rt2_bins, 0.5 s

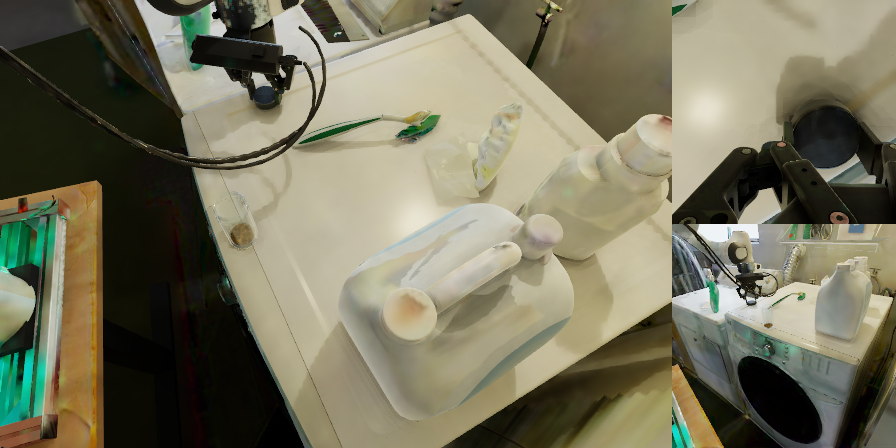R 595 214 15, 0 0 -100, -87 48 0, 49. Camera 578 -350 542, 12 44 -89, 96 -27 0

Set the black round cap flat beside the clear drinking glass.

0 125 124 146 128 129 128 228
